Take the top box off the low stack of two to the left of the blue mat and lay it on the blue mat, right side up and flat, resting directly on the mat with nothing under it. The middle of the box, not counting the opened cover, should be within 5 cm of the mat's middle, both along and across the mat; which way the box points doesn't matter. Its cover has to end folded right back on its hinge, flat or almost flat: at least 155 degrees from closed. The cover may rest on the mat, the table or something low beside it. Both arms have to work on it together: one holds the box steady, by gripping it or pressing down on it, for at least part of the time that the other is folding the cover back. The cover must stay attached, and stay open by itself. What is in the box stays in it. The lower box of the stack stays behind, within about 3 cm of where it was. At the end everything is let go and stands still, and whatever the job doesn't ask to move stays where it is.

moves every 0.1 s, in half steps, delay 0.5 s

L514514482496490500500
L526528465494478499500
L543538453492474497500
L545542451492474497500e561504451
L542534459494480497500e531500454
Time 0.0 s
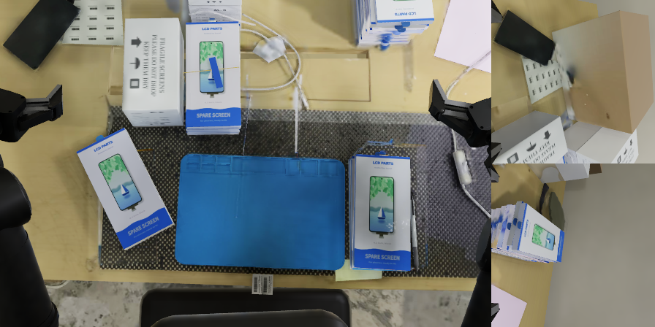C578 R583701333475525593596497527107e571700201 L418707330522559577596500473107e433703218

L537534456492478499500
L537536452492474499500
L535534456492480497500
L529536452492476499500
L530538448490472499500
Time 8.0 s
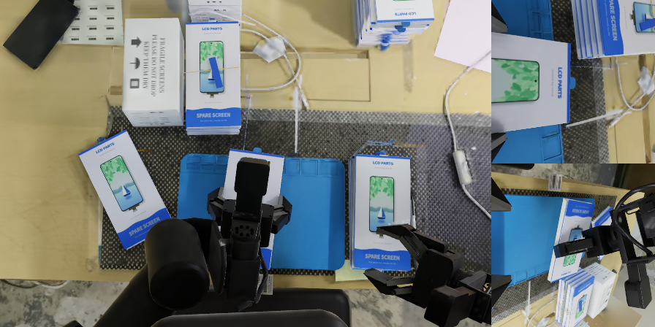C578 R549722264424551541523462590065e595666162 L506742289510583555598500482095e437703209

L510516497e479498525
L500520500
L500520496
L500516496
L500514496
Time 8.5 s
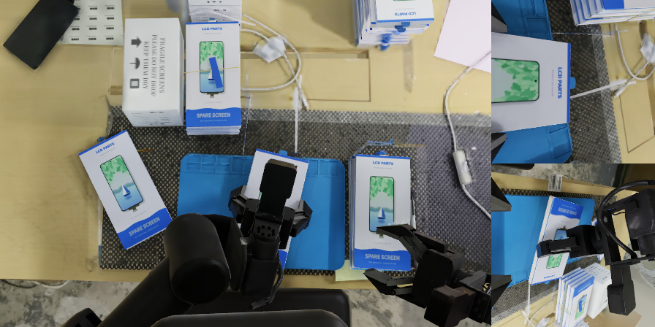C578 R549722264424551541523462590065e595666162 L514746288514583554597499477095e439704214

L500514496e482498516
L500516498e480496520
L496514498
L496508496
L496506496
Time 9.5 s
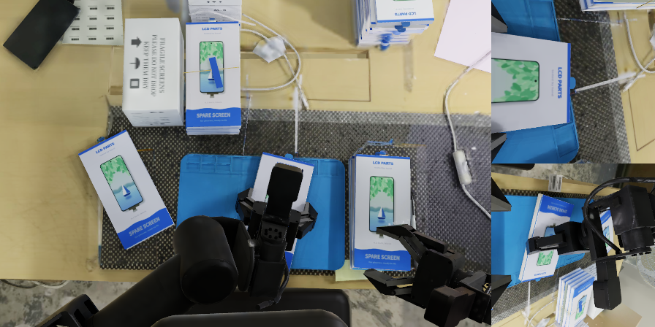C578 R549722264424552540523462590065e596666162 L516751288514583554597500476095e436703219

hold
hold
L498502498500502500514
L500502498500502500512
L500500500500500500510
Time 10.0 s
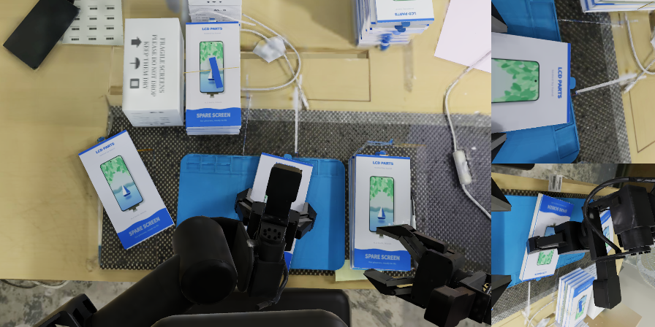C578 R549722264424552540523462590065e596666162 L515751288513583554597500476095e435703219

hold
hold
hold
hold
L498478500
L498456500
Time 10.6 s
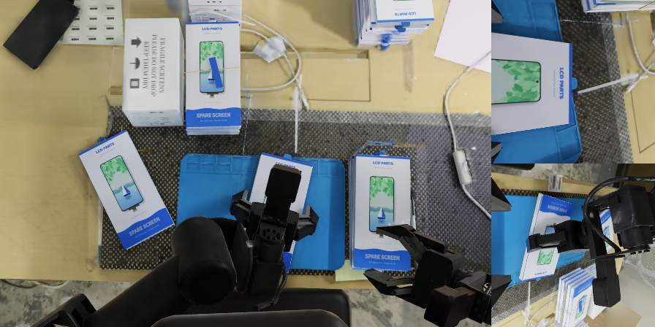C578 R549722264424552540523462590065e596666162 L515752288513583554597500476106e435703219

L488458497502510498500
L477472494504520498500
R486506498502500498500 L457488493506526499500
R471514495 L451494491508530497500
R449518496504502498500 L449500490506530497500
R437524495506504495500 L454500489506528499500
R445516496506504497500 L465498492506520499500
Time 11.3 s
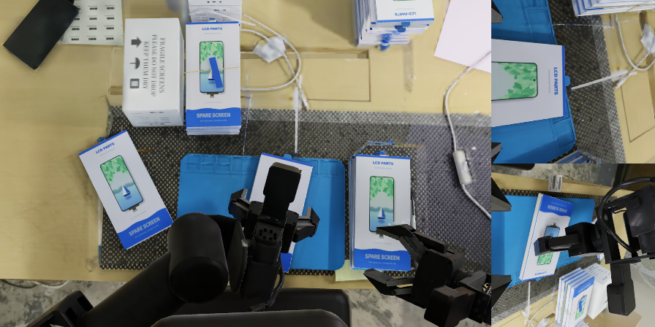C578 R549722264424552540523462590065e595667162 L513745287518582554595499469106e430702220

R445516496504502500500 L469500493504518500500
R439522497506502497500 L469500491504522500500
R433522497506504497500 L463498494504522500500
R435520497506504497500 L465498492504520500500
R439518497506502497500e486508500 L469500493506518499500
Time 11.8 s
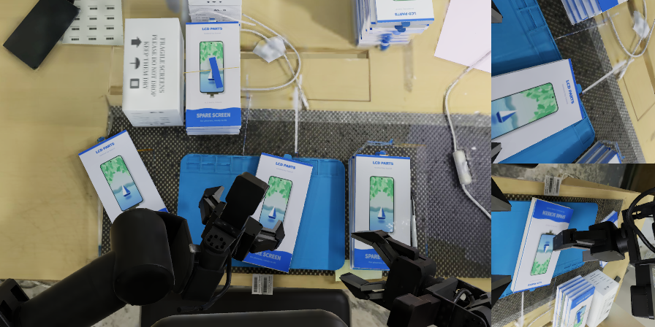C578 R538727262427554543521458588065e589669160 L502744284534579551585498447106e410695223

R449516498504502498500e498506504 L473500491504516500500
R459512496 L477500493502514500500
R474504501 L486500498502508500500
R480504502502502500500 L486500498502508500500
R482506502e507502505 L485500494502512498500
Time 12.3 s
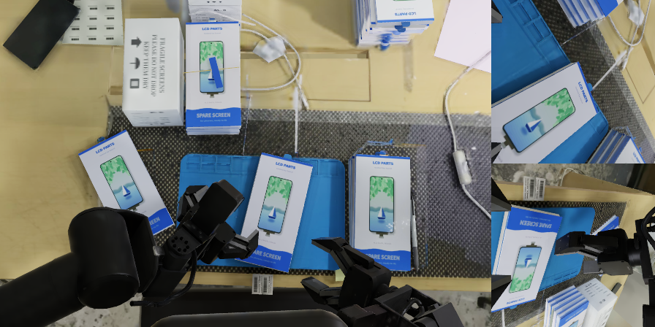C578 R523734260431555547521453586065e582672159 L495744282545577546573499432106e397686224

R480506500502502500500e513502507 L481500496502510500500
R484506500 L485500496502508500500
R486504502502502500500 L490500497502506500500
R490504503 L489502495500506500500
R488502501502502500500e507502505 L490500497500506500500
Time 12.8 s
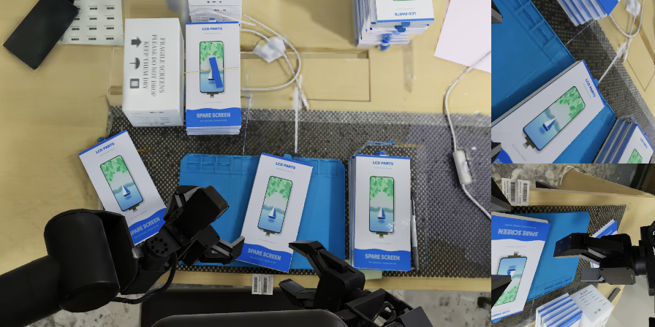C578 R516737259432555548521452585065e581673159 L491743281550575543566499424106e391680224

R490504503e509504507 L488500497502506500500
R490502501 L492498497
R496500502 L496500496
R500498504
R500498504
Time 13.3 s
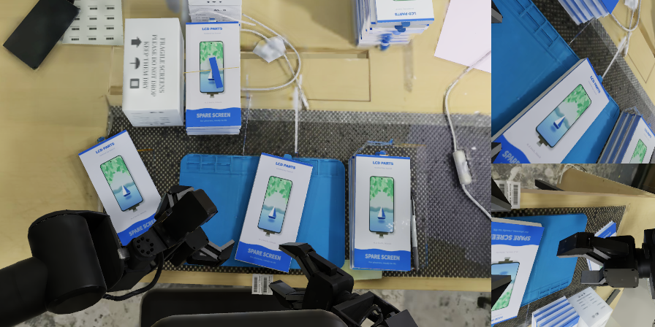C578 R513738259433555549521451584065e582673160 L488744280553575540561499421106e387676224

R500498504
R500498504
R500498504
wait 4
R501514512500502498500
R500526522
R500526520
R502520516
R502510516
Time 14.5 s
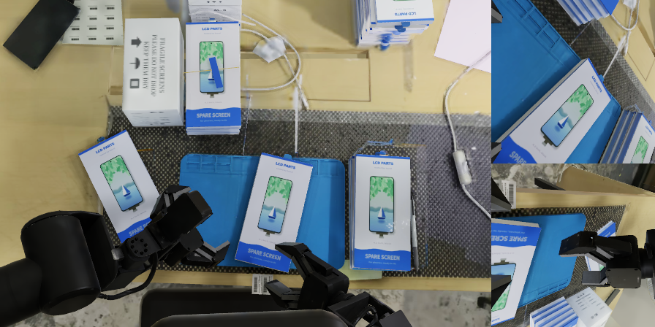C578 R512738259433555549521450584065e582675161 L487743280554574540560500420106e386675224

R502502516e514508517
R502494514e517504512
R503488510
R501476508
R503468508
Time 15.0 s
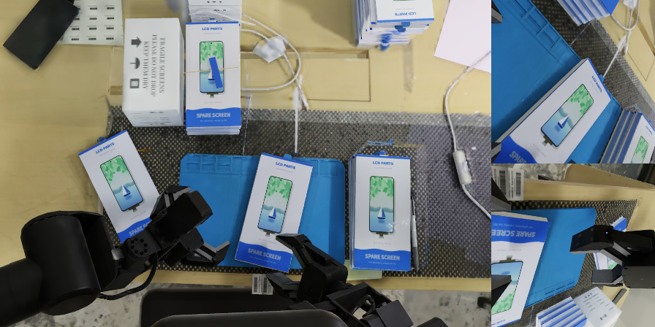C578 R513743264434556550521450584065e582678164 L487743280554574540560500420106e386675224

R503460508
R505458509
R506448519 L521504504502508498500
R507438525 L541508505504516496500
R504458518 L529504507502510498500
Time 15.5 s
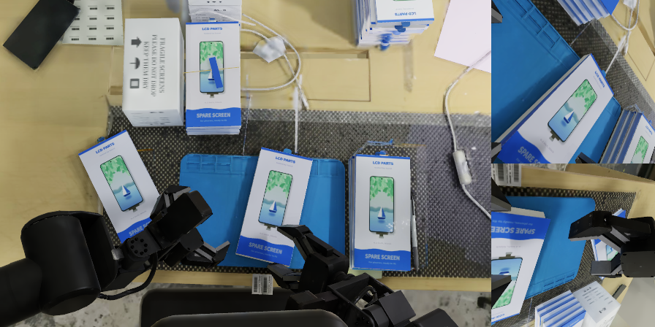C578 R513739267434556550521450584065e583679166 L487743280554574540560500420106e386675225

R507462525 L527504507502510498500
R510454535500500502500e513514525 L539508506504516496500
R508458533e515512523 L531506507504512496500
R508466533502498502500 L517510504
R510470537500498504500 L511512505
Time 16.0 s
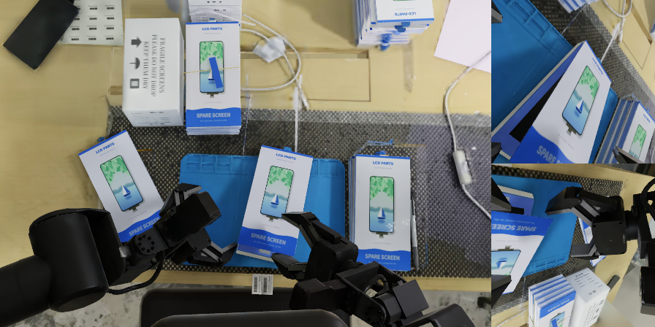C578 R514726271434556550521450584065e584679166 L492744280558573537554500416106e388677226

R513466541 L510512501
R509478527502498502500 L506508503
R505482524 L504508502
R506490521 L504508502
R506490519 L504508500
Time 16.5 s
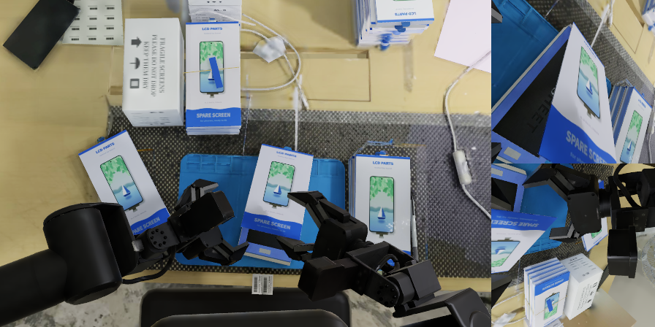C578 R516717280432554550522451584065e585682171 L498747281562571533547500412106e391680229

R506492515 L504506500
R503494512 L504506500
R503494510 L502504502
R503496510500498502500 L502504500
R503496510 L502504502
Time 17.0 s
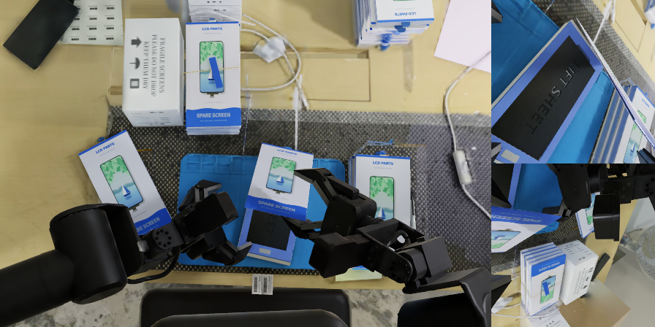C578 R518713286431553550522450584065e585686177 L499749281562571533547500412106e393681229

R505498509 L502506500
R502498504 L502506500
L500504500
L500504498
L498504498
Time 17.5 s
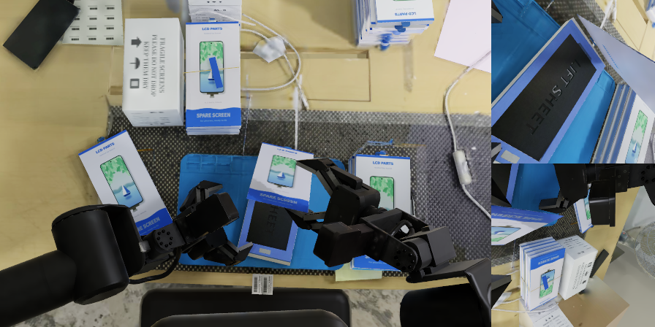C578 R519711289431552550523450583065e585688180 L499749281562571533547500412107e393682229

L498504498
L500504500
L500504500
L498504498
L496504498
L498504498
R507500527496498502500 L498504500
R514502555495496507500 L498504500
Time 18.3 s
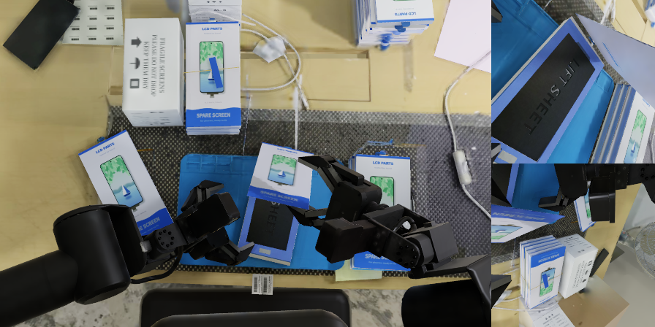C578 R519711289430552550522450584065e586689182 L500750281563570533547500412107e393682229

R523498576497496506500 L498504498
R523498576497494506500 L498504498
R520498568496496504500 L498504500
R519504566491498505500 L498504500
R518508568485498508500 L498504498
R515506563487498506500 L496504498
R513512561481500506500 L496504500
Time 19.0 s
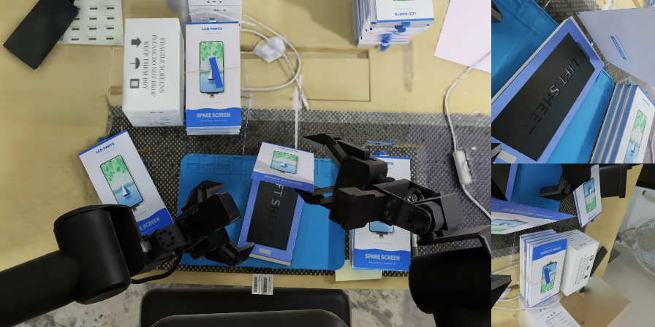C578 R522711301426550544521456587065e586693194 L500750281563570533547500412107e394682229

R513520565473500507500 L498504500
R510512551480500504500 L498504498
R507514545479500506500 L496504498
R505528546469500508500 L498504500
R508534553467502508500 L498504500
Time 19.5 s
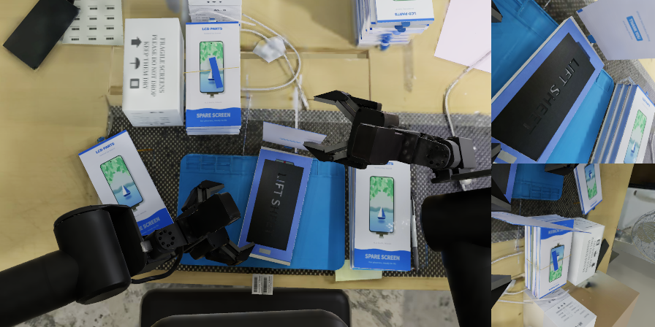C578 R527714316422552535521470593065e586696213 L500750281563570533547500412107e394682229

R506534552467502510500 L496504498
R507544547465500510500 L496504498
R505550546465500508500 L498504500
R504550540471500507500 L498504500
R504546534477500507500 L496504498
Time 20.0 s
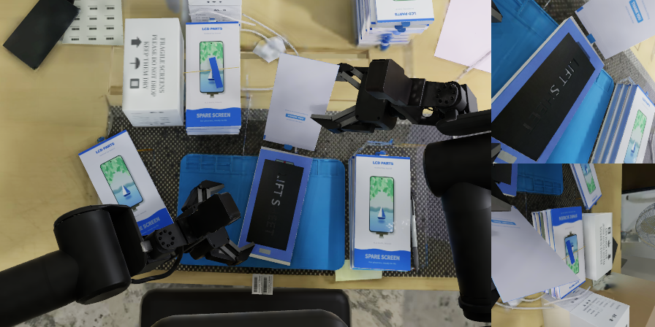C578 R530721328419555521523496597065e584695231 L500750281563570533547500412107e394682229

R507548527483502506500 L496504498
R507546523487502508500 L498504500
R519532510491500505500e502474538 L498504500
R530516501e516480520 L496504498
R546506497 L496504498
